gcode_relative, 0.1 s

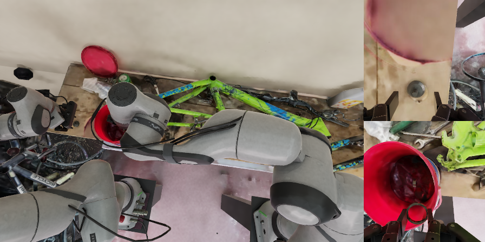R 278 361 238, -1 24 -97, 2 -97 -24, 34. L 300 714 50, 0 0 -100, -100 -5 0, 57. Camera 103 100 1007, 29 4 -96, 15 -99 0

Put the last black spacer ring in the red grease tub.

T1 G91 G1 X-0.3 Y6.2 Z-7.8 A0.2 B0.1 C0.1 S0.1
T2 G91 G1 X1.3 Y0.2 Z-1.0 A-0.1 B-0.1 C0.2 S57.1
